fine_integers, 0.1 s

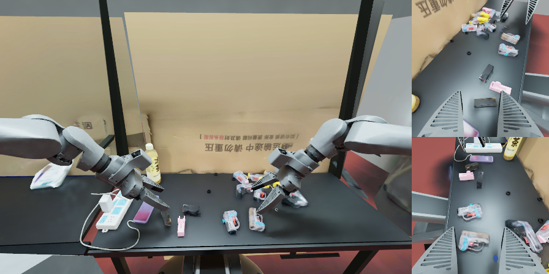R 204 -166 103, 4 57 -82, 100 -6 0, 99. L 197 186 109, 24 -54 -81, -91 -41 0, 83. Base. Camera -243 26 589, 89 0 -46, 1 -100 1
20393,-16635,10349,-19369,-18242,-6081,9914,19732,18584,10926,22738,-14649,7425,8265,0,0,0

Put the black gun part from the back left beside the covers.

done
